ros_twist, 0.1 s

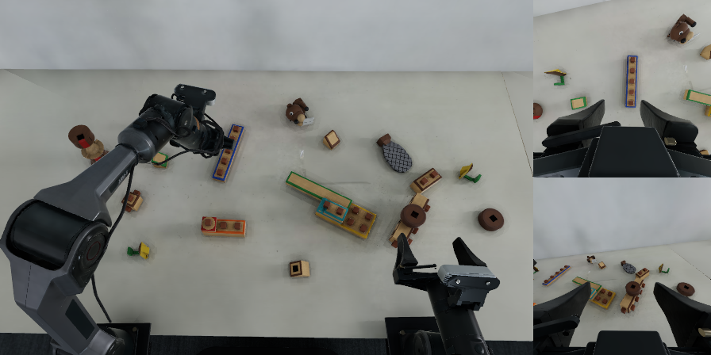R 180 -292 178, 96 1 -29, -3 -99 -13, 99. L 412 146 131, 31 -9 -95, -25 -97 1, 56. Camera 2 2 849, 42 1 -91, 1 -100 0

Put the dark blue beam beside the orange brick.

right_twist: {linear: {x: 0.000, y: 0.000, z: 0.000}, angular: {x: 0.00, y: 0.00, z: 0.00}}
right_gripper: {position: 0.099}
left_twist: {linear: {x: 0.048, y: -0.073, z: -0.155}, angular: {x: 0.09, y: 0.16, z: -0.06}}
left_gripper: {position: 0.056}
